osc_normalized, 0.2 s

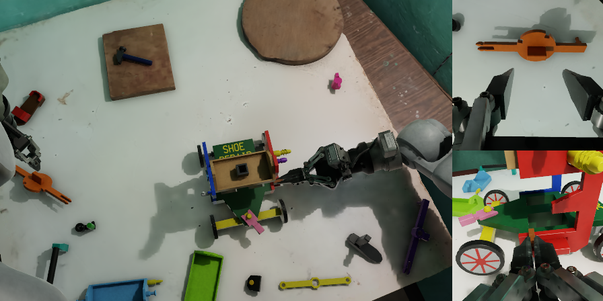R 428 39 52, -24 92 -29, 97 26 1, 6. L 422 566 105, -18 4 -98, 46 89 -4, 52. Camera 183 140 922, 33 2 -94, 6 -100 0

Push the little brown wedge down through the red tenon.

[-0.001, 0.001, -0.018, 0.003, -0.001, -0.002, 1.00, 0.000, 0.000, 0.000, 0.000, 0.000, 0.000, -0.16]
